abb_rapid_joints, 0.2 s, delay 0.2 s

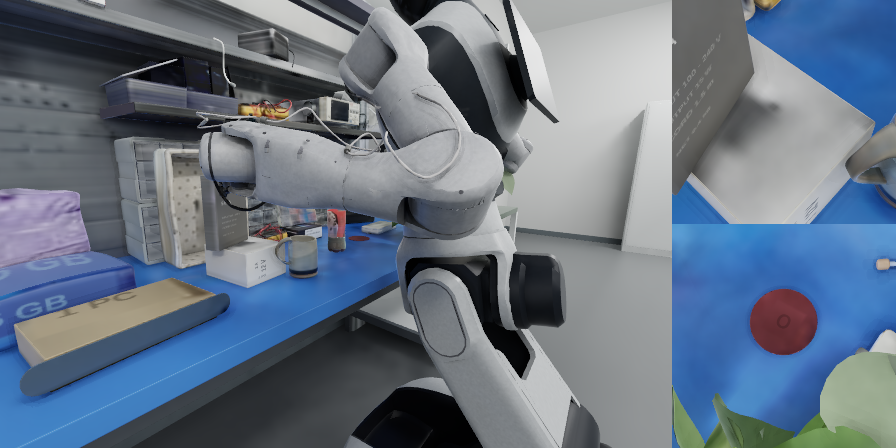R joints -107 -27 140 -125 3 -21 71, 375 -328 340, 61 52 -60, 64 -77 -1, 120. L joints 124 -73 -133 -128 37 -57 -30, 303 312 251, 77 -60 -23, -62 -79 -1, 120. Camera -326 724 298, 66 -73 -19, -74 -67 0
T_ROB_R: MoveAbsJ [-107.3,-26.9,140.0,-124.7,2.6,-21.3,71.3], vmax, fine, tool0;
T_ROB_R: g_MoveTo 120.2;
T_ROB_L: MoveAbsJ [123.6,-73.4,-132.6,-128.1,36.6,-57.0,-30.0], vmax, fine, tool0;
T_ROB_L: g_MoveTo 120.2;

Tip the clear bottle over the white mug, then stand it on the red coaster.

T_ROB_L: MoveAbsJ [126.7,-73.3,-122.5,-130.2,50.1,-56.5,-18.6], vmax, fine, tool0;
